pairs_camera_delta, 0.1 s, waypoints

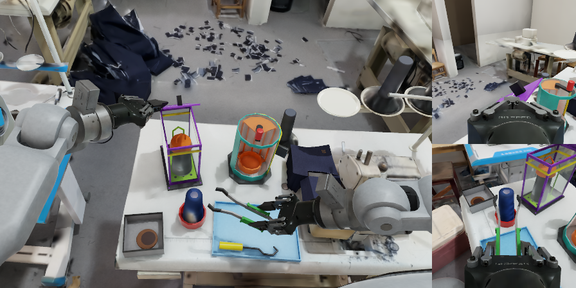R 94 177 791, -72 21 67, 37 -69 62, 44. L -127 -103 811, 62 -28 73, 72 57 -40, 0. Camera 854, 8 -63 -78

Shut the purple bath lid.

R: position x=+29 y=+46 z=+84 rotation rx=-0.1 ry=+0.8 rz=-0.5 grip=-2 | L: position x=+8 y=+70 z=+20 rotation rx=+0.9 ry=+0.5 rz=+0.5
